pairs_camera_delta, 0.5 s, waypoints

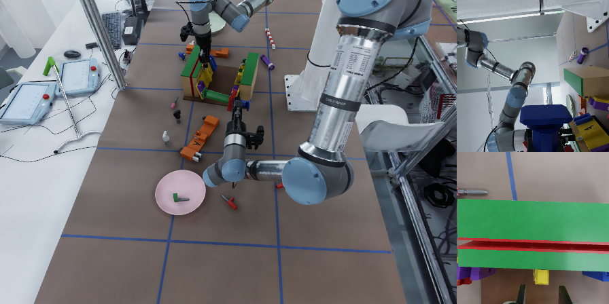R -107 -439 1386, 3 58 81, 21 -80 56, 40. L 35 -191 1085, 6 -84 54, -7 53 84, 26. Camera 1026, 0 -58 -82

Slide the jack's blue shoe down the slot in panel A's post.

R: position x=+2 y=+16 z=+23 rotation rx=+0.0 ry=+0.3 rz=-0.2 grip=-1 | L: position x=+0 y=+0 z=+0 rotation rx=+0.0 ry=+0.1 rz=-0.1 grip=-25
